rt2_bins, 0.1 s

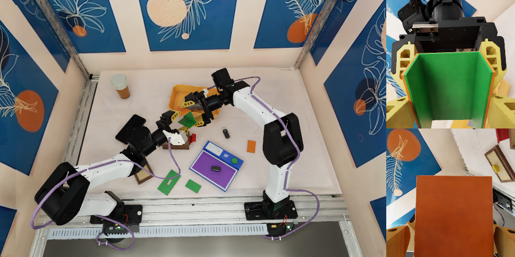R 324 10 228, -23 92 -31, -44 -38 -81, 74. L 293 34 231, 65 -76 -1, -44 -37 -82, 61. Camera -172 -12 961, 51 0 -86, -2 -100 -2

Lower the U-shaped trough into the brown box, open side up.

0 122 114 128 123 126 134 51 128 128 128 128 128 128 102
